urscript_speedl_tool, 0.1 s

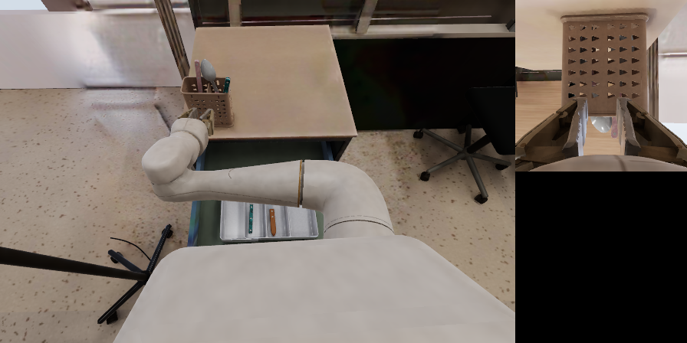R -159 545 469, 8 37 93, -100 0 9, 30. Camera 1454, 0 89 46, 100 0 0

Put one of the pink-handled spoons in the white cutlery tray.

speedl(in_tool([-0.148, 0.074, 0.016, -0.02, -0.72, 0.04]), a=5)
rq_move(211)
